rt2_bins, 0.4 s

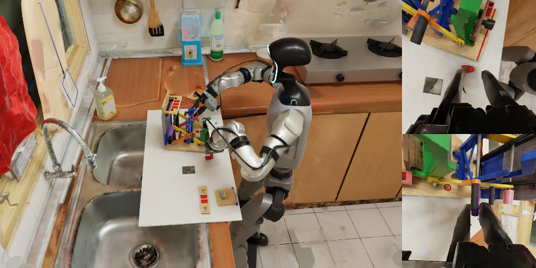R 361 -92 76, 61 46 -64, 71 4 70, 13. L 252 93 54, 19 -48 -86, -93 -37 1, 30. Camera 143 1033 919, 12 -76 -64, -99 -16 0

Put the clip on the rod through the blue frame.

0 128 128 128 128 128 128 255 130 125 120 135 131 128 148
